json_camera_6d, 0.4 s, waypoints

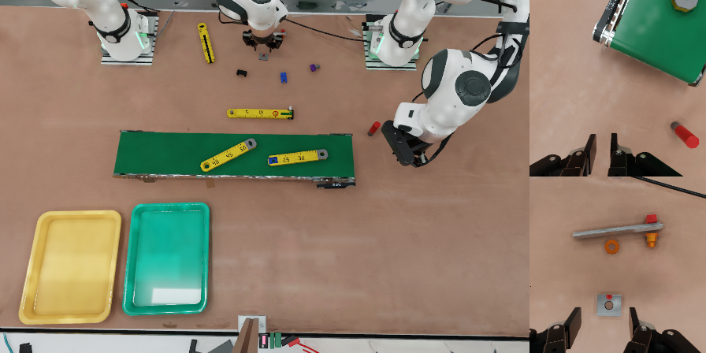R -6 -483 1192, 2 2 100, 99 13 -2, 55. L 403 -65 948, -1 31 95, -40 -87 28, 20. Camera 1036, 1 -32 -95
{"right": {"position": [-0.006, -0.483, 1.192], "rotation": [0.128, -0.992, 0.019, 0.992, 0.127, -0.025], "gripper": 0.055}, "left": {"position": [0.403, -0.065, 0.948], "rotation": [-0.916, 0.378, -0.137, -0.402, -0.872, 0.280], "gripper": 0.020}}

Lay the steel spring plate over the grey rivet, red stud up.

{"right": {"position": [-0.003, -0.488, 1.197], "rotation": [0.139, -0.944, 0.298, 0.990, 0.133, -0.038], "gripper": 0.055}, "left": {"position": [0.403, -0.065, 0.948], "rotation": [-0.916, 0.377, -0.137, -0.401, -0.873, 0.278], "gripper": 0.020}}
